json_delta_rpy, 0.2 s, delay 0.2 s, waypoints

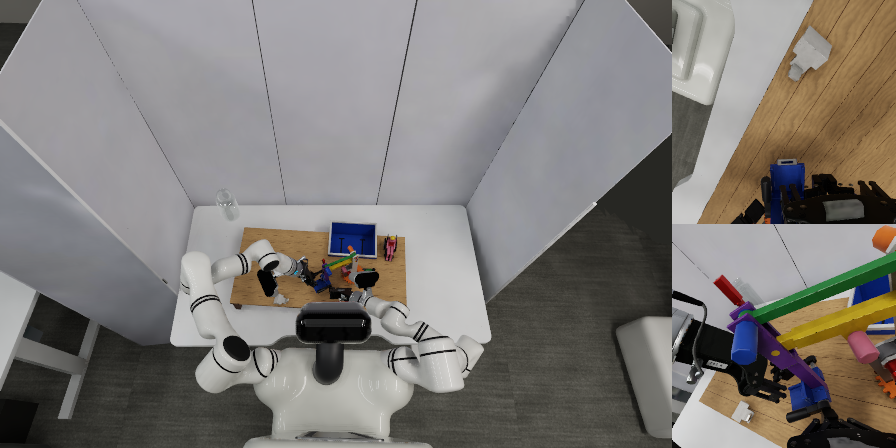R 320 -2 156, 48 57 -67, 31 -82 -48, 0. L 372 72 162, 19 -36 -91, 89 45 0, 10. Camera -162 13 1510, 48 -2 -87, -1 -100 2

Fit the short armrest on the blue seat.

{"right": {"position": {"x": 0.4, "y": 0.1, "z": 0.4}, "rotation": {"roll": 0.0, "pitch": 0.1, "yaw": 0.0}}, "left": {"position": {"x": -2.7, "y": -2.2, "z": 0.3}, "rotation": {"roll": 0.1, "pitch": 0.1, "yaw": -0.3}, "grip": 0.00}}
